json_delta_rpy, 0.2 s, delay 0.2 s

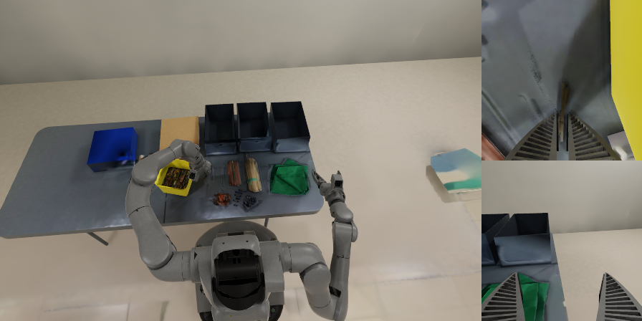R 477 -476 192, 91 -13 -40, -14 -99 0, 118. L 624 149 19, 25 -12 -96, 41 91 -1, 13. Camera -184 -6 1325, 56 -3 -83, -7 -100 -1

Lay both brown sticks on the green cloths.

{"right": {"grip": 1.00}, "left": {"position": {"x": -0.2, "y": 0.1, "z": -1.1}}}
